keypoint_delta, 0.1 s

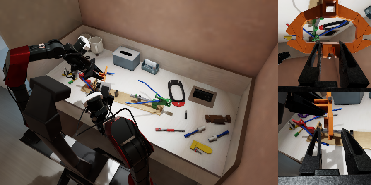R -165 645 603, -7 17 98, 94 33 1, 28. L -183 645 690, 64 76 10, 6 -18 98, 22. Camera 854, 0 74 67, 100 0 0

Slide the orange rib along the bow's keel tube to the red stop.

R500500500496499500504502500 L498497494500503476503495519
